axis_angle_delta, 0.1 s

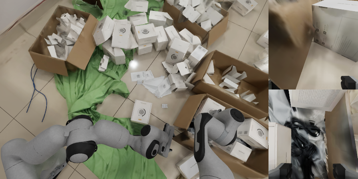R 702 -322 168, -14 0 -99, -99 0 14, 59. L 518 -221 64, 18 -72 -67, -97 -24 0, 77. Camera 386 12 1092, 28 18 -94, 56 -83 1

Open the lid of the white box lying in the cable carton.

right position: -0.6 0.0 -1.0; rotation: 0.00 -1.00 0.08 6.0; gripper: 6.1
left rotation: -0.10 -0.06 0.99 0.1; gripper: 7.8
